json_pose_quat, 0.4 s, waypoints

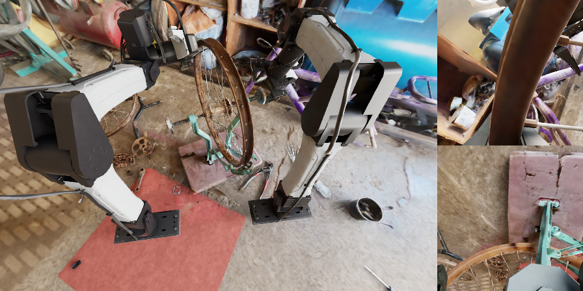R 401 -225 394, 23 23 -95, -91 -29 -29, 98. L 446 -19 546, 32 -95 -1, -59 -20 -78, 14. Camera -60 -3 790, 51 -6 -86, -12 -99 0
{"right": {"position": [0.401, -0.225, 0.394], "rotation": [0.163, -0.802, 0.574, -0.024], "gripper": 0.098}, "left": {"position": [0.446, -0.019, 0.546], "rotation": [0.123, 0.340, -0.622, 0.695], "gripper": 0.014}}

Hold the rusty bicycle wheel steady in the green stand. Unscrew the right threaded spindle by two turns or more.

{"right": {"position": [0.372, -0.213, 0.390], "rotation": [0.089, -0.802, 0.588, 0.047]}, "left": {"position": [0.447, -0.019, 0.546], "gripper": 0.000}}
